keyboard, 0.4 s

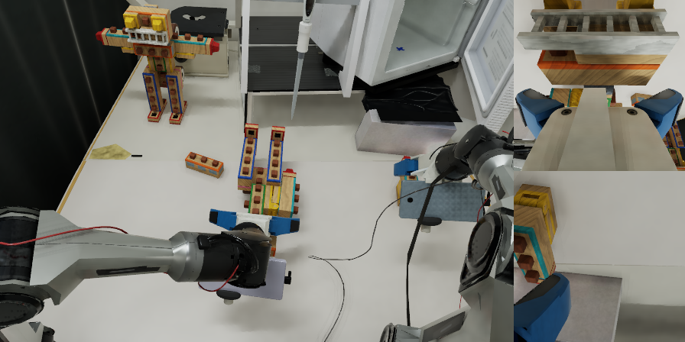R 386 594 534, 12 84 53, -99 8 9, 53. L 25 629 416, 7 78 62, -99 0 10, 29. Camera 705, 4 75 66, 100 -5 0

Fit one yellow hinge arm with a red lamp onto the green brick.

L> x29
